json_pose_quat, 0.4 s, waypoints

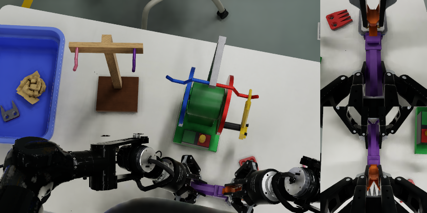R 259 -103 71, -3 42 -91, 100 6 -1, 19. L 255 -36 17, 3 -65 -76, -100 -5 0, 29. Camera 78 32 1034, 35 9 -93, 25 -97 0
{"right": {"position": [0.259, -0.103, 0.071], "rotation": [0.159, -0.671, -0.709, -0.147], "gripper": 0.019}, "left": {"position": [0.255, -0.036, 0.017], "rotation": [0.238, 0.681, -0.645, 0.250], "gripper": 0.029}}

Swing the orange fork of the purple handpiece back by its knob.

{"right": {"position": [0.256, -0.074, 0.077], "rotation": [0.106, -0.675, -0.724, -0.098], "gripper": 0.000}, "left": {"position": [0.255, -0.035, 0.017], "rotation": [0.239, 0.681, -0.645, 0.250], "gripper": 0.000}}
